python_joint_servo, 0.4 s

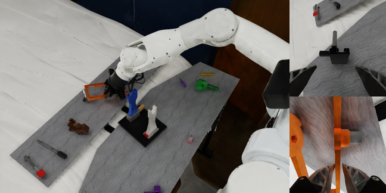R joints 8 -81 -44 -55 -86 -23 -16, 630 -5 213, 43 33 -84, -82 53 -21, 20. L joints 27 18 16 -133 -60 12 23, 337 370 202, 73 1 -69, -31 -89 -34, 73. Camera 108 450 1038, 36 -52 -78, -82 -57 0
right.servo_j([0.137, -1.414, -0.775, -0.965, -1.497, -0.404, -0.287])
right.gripper.move(0.020)
left.servo_j([0.478, 0.322, 0.286, -2.321, -1.048, 0.212, 0.407])
left.gripper.move(0.073)

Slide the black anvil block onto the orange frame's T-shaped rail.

right.servo_j([0.136, -1.418, -0.775, -0.961, -1.498, -0.402, -0.292])
right.gripper.move(0.019)
